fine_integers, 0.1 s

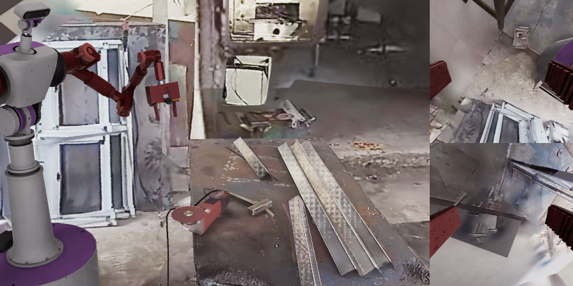R 439 -653 245, 19 -31 -93, 75 -56 34, 92. L 432 530 83, 19 -10 -98, -50 -87 -1, 92. Base. Head 0 32. Camera 1562 -1595 816, -36 87 -34, 92 38 0
43889,-65267,24534,24932,12092,455,9200,43208,53003,8264,29709,-7996,3310,9200,0,0,0,3,5662

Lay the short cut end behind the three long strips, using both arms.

48357,-58647,24347,23582,14632,210,9200,43208,53003,8264,29708,-7990,3331,9200,1,0,5,0,5661
